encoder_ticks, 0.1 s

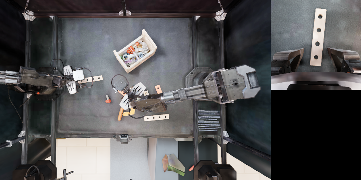R joints 15 14 13 -21 53 70, -50 -27 76, 25 26 -94, -73 69 0, 48. L joints 0 -22 73 23 17 -36, 26 252 13, 11 -40 -91, -97 -25 -1, 58. Camera -65 -60 817, 4 0 -100, 0 -100 0
2219,2211,2192,1803,2651,2842,48,2051,1794,2876,2312,2238,1641,58

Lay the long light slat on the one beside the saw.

2203,2253,2140,1813,2634,2797,49,2051,1786,2874,2315,2235,1639,58
